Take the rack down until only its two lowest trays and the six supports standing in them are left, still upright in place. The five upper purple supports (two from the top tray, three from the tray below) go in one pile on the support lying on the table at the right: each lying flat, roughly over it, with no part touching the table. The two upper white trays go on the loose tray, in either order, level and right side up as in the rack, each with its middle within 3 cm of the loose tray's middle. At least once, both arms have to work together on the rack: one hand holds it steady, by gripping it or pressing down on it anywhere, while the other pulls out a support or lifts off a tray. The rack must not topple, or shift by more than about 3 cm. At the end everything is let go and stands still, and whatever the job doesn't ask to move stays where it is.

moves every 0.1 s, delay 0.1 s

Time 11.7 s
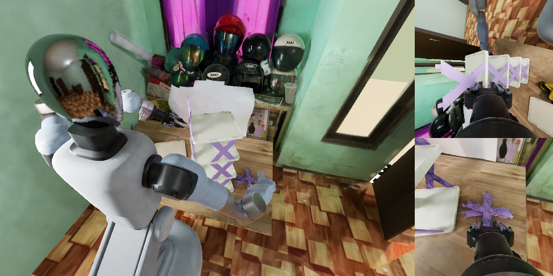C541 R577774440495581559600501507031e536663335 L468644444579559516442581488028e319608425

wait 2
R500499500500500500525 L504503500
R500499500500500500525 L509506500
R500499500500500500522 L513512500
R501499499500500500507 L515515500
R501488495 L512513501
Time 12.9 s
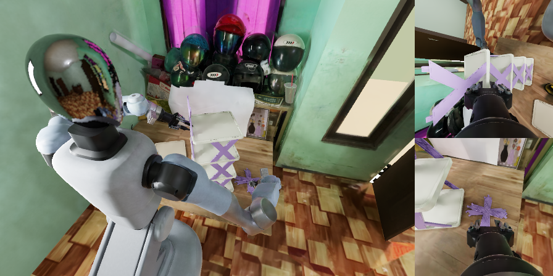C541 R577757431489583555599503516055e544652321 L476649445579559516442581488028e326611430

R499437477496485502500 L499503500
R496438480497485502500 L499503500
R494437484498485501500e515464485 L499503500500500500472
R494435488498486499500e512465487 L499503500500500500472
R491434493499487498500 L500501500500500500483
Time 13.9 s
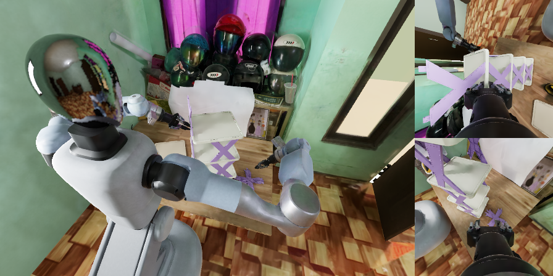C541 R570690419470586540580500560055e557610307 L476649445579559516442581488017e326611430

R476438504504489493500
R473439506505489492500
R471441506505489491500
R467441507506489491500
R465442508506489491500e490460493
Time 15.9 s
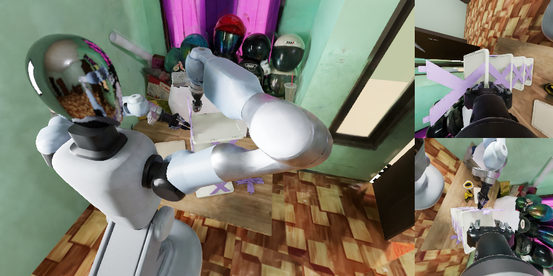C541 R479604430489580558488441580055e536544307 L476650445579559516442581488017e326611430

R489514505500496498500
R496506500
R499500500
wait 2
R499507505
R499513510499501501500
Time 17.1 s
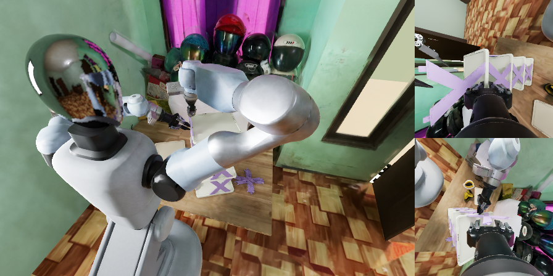C541 R476615436488581557486441580055e533538317 L476650445579559516442581488017e326611430

R500503501500500500460
R500502500500500500460
R500502500500500500469e495495499
R501499500500500500469e494495498
R501497500500500500469
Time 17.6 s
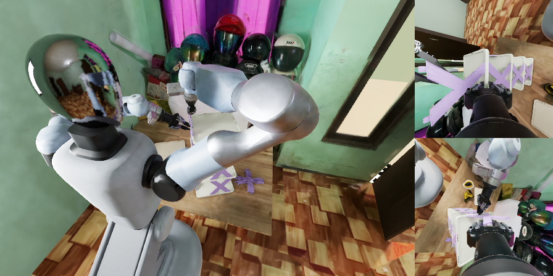C541 R476615436487581558486441579032e532538317 L476650445579559516442581488017e326611430

R500491500
R500486500
R500480501
R500477502 L499501502
R500477502 L499498502
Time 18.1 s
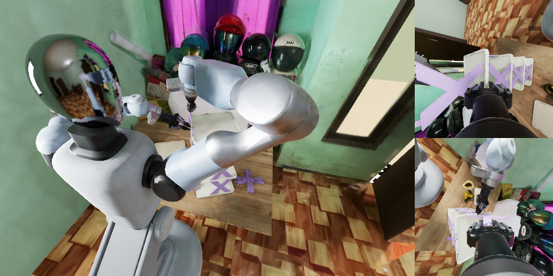C541 R476609436487581557486442580032e531537315 L476649444579559516442581488017e326611430

R499476502 L499494501
R499476501 L499488501
R499476501 L500483501
R500478502 L501477501
R500480502 L502474501
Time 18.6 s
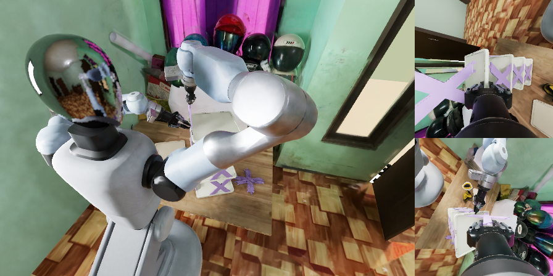C541 R476599436487581557486442580032e529535314 L476645444578560516441580487018e326609430

R499488501 L502475501
R499494501 L502479500
R499498500 L501487500
L501493500e501504501
L501498499e501505500
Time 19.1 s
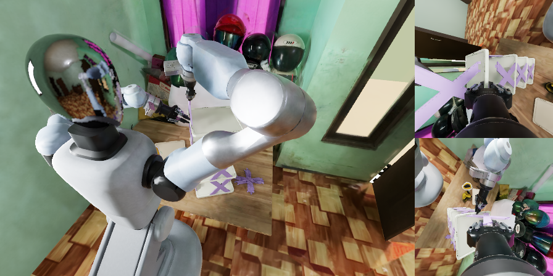C541 R476596436487581557486441580032e528535313 L475637445579559517442580488017e326607430

L502499498
L501499498
L501499498
L501499498
L501499499
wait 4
R511492499502503500490
R521484497504505501490
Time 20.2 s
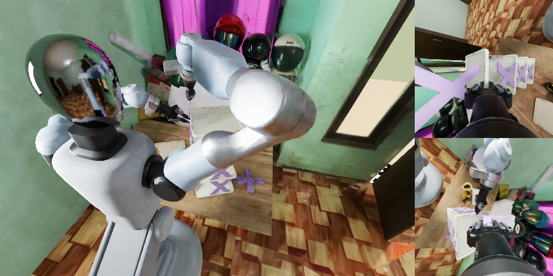C541 R477595436488580558487440579032e529537311 L476637445579559516442581488017e327608431

R541483502507508501490
R558486507510510499490
R564492511510511499490
R563497512510510499490e524532487
R564503514510511499490e525534491
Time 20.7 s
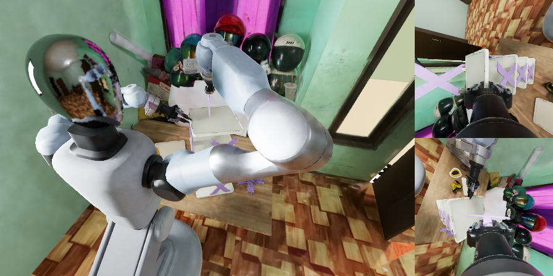C541 R506588441501569572498428569032e537547303 L476637445579559516442581488017e327608431

R562507515510511500490
R561513515509511500490
R561517516509511501490
R558524516508511503490 L489493502500498499490
R557528516508512504490 L477487505500496499490
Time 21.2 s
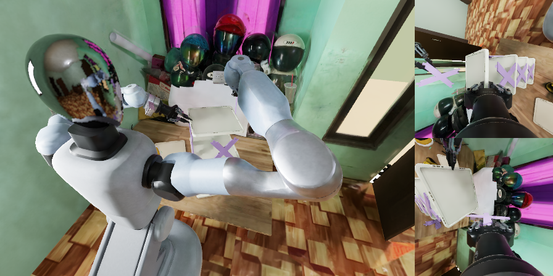C541 R538594449517555582511417554032e547564301 L475636445579559517443581487017e323607428

R554537515507512505490 L461481518501492498490
R550545514507511507490 L451478528502489498490
R542553512506510509490 L446484538502486498490
R536559510505510511490 L448490540502486498490e466507464
R528564506504508513490 L450504542501485498490e472511466
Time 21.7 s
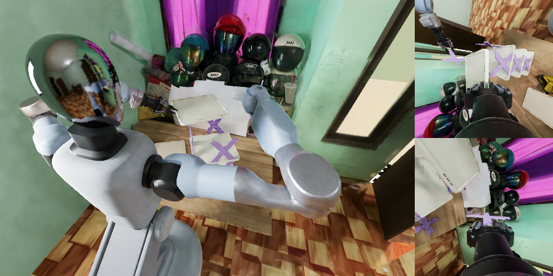C541 R563615457527546584532413538032e555582303 L451628460576555534449583478017e308606415

R523567503504507514490 L451516543501484498490
R516566501505507515490e502518499 L456531540500484499490
R512566498504506516490 L460542536499485500490
R509570493503505515490 L466554530498487501490
R507571492503505516490 L469559528498488501490
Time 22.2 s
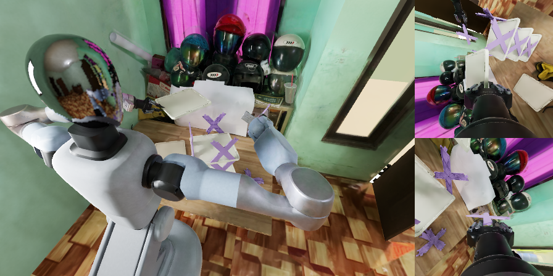C541 R571648458523545586559423525032e557596304 L430642480566552554459585468017e299610402

R503573490503504517490 L475565521498490501490
R503571489504504517490 L476568519498490502490e501519496
R502572486504504517490 L479570514498491502490e503523499
R502572486504504517490 L482569512498492501490
R503572484504504517490 L482570510498493501490
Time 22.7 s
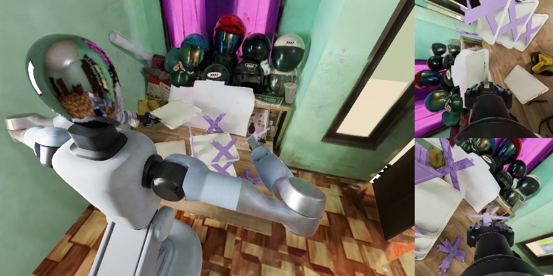C541 R571683453514543589581443515032e557610305 L420674490556553564464585461017e299618400

R503571484504505517490 L482571509498494502490
R504571482504505517490 L482572507498494502490
R504570482505504517490e480560494 L482571507498494501490e510531500
R507570481505505516490e474564495 L482572505498494502490e511534497
R509569480506507516490 L481570506499494501490
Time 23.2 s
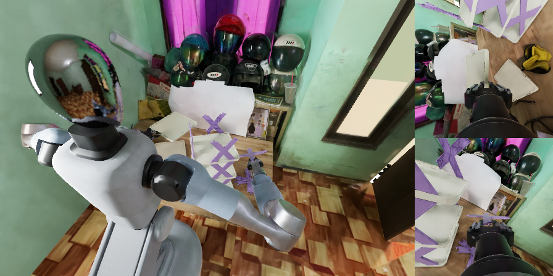C541 R570717446507537593596471505032e550636305 L413708495549555568468584456017e304631402

R510568480506507516490 L481569505499495501490
R511569480506507516490 L479571505499495502490
R513565483505507514490 L479571504499495502490
R513562485504507512490e460551530 L479571503499495501490e520538491
R511549491502505507490e466540532 L479568503499495501490e522538489
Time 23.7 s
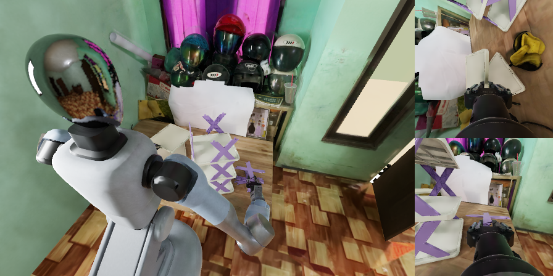C541 R572749439506527596600499494032e535661312 L405741498543554572472584454017e313646401

R510540494500504502490 L479564504499495501490
R508522498 L484549504500496501490
R503515499 L488538503500496501490
R500509499 L493520501
R498506500 L496507500
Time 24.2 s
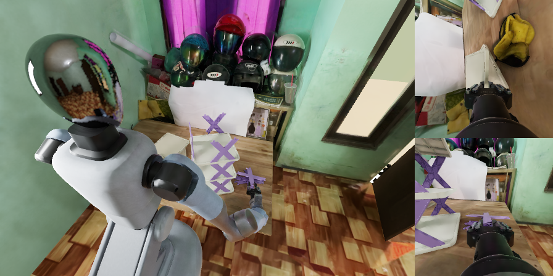C541 R575760437510527596599500490032e526671323 L400764498539555574475583451017e322659398

R498503500 L498500502
R497502501 L498500501
R497501501
R496501501
R497501501
R497501501
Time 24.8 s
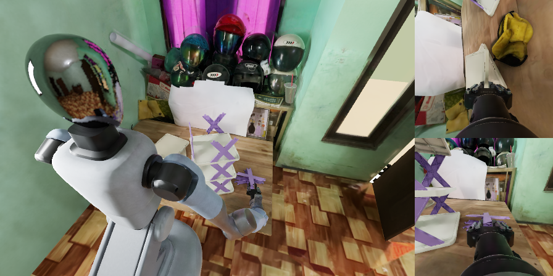C541 R575761437510528596600500490032e526672324 L400764498538555574475583451017e322660398

hold
hold
hold
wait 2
R500500500500500500525 L500507501
R500499500500500500525 L500516502501501500490
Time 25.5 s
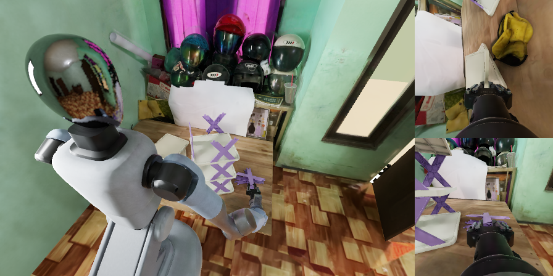C541 R575761437509528596600500490033e526672323 L399764499538555574475584451017e323660398

R500499500500500500521 L500521501
R501499499500500500507 L498522499
R501493492 L498515499
R501485487 L499511498
R497472484500500503500 L501505498499501501514
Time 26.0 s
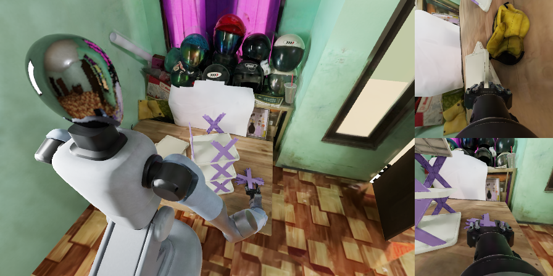C541 R575759435510528596599500490055e527669317 L399771500539554575474584452017e328664399

R491463485501499505500e506483451 L501502498499501500512
R485447491501497509500e507476449 L502500499500500500510
R483436496501497512500 L501500500
R485426505501496511500 L498494490
R482430509498496511500 L494489482
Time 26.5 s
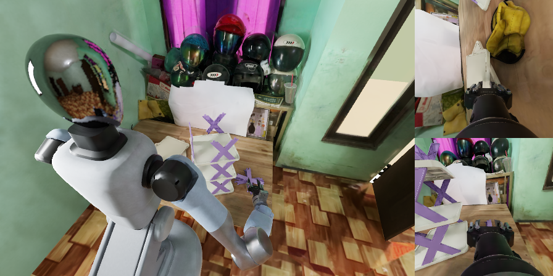C541 R571733430503530595598517492055e534655296 L399770499539554575474584453028e326662398

R484431513496496509500 L498476483497502500500
R485431516496495508500e519460487 L506465489496503499500
R486433518495494508500e517464494 L520448502496503498500e478477501
R488434519495494508500 L529442508494503498500e483478504
R489433522494494506500 L536435512495504496500
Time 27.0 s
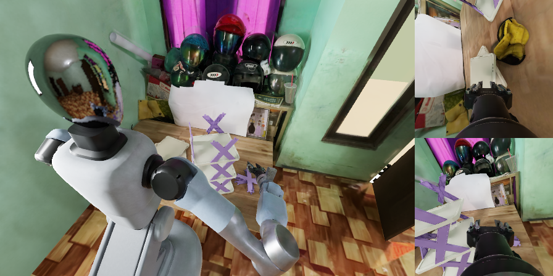C541 R565700437490539592594533496055e545634291 L401752496541560569472580447028e316653399

R488436523493494505500 L536436512495504496500
R486437526494493505500 L536440509493504498472
R485439527494493505500e519465525 L537439509493505498472
R482440530494493505500 L538438507494505497483
R477443532494492505500 L537440505493505498500e508494515
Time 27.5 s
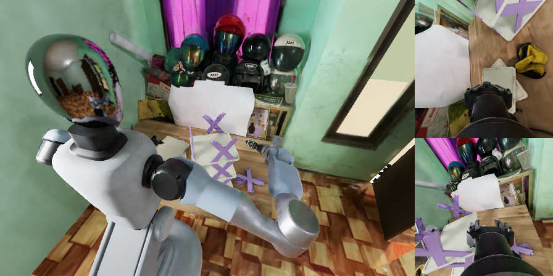C541 R559672448476548584590543501055e554619298 L416725501547566559471574439000e314644405

R471453532496493504500 L539441501492505498500e513497517
R460453539498493506500 L541439501493505497500
R448459542503493507500e508498537 L541441497493506498500
R446475537503495506500e505505533 L540442495493506499500
R440495532505496507500 L541442492493506499500
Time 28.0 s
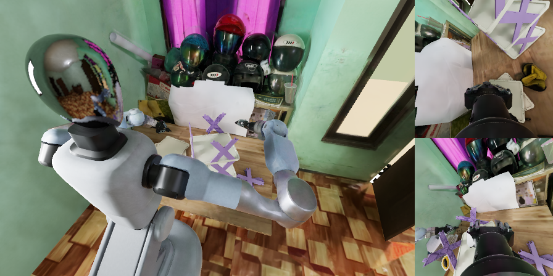C541 R537652467461547579584553510055e558619316 L437694500553574542466564431000e322639417

R440509528507497507500 L541443489492507499500
R454516522504498506500 L540446486492507500500e533493526
R468516518502499504500 L539448485493506500500e536492525
R487507510e500501509 L542451480493507500500
R496503502e503489503 L540453477493507501500
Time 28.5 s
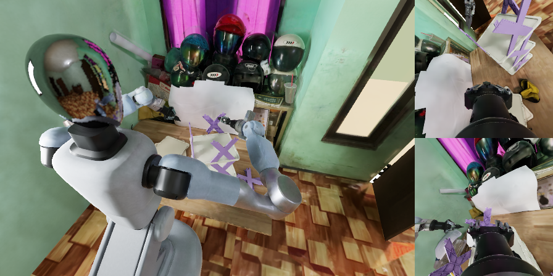C541 R517658478455538581579560516055e557629325 L457668491557579523457553427000e338633430

R502498500 L541456472493507501500
L541461468494508502500
L542468464495509503500
L543472461496510503500
Re503489500 L544486456499510505500e536469513
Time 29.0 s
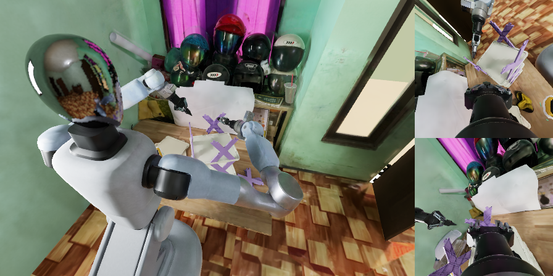C541 R517657478455538581579559516055e557626326 L479648474557582506445544429000e357623440

Re504487501 L545496455502510506500e536467511
L541519461509510508500
L540536467512509508500
L532553476513508508500
L527560488515507507500e526504498
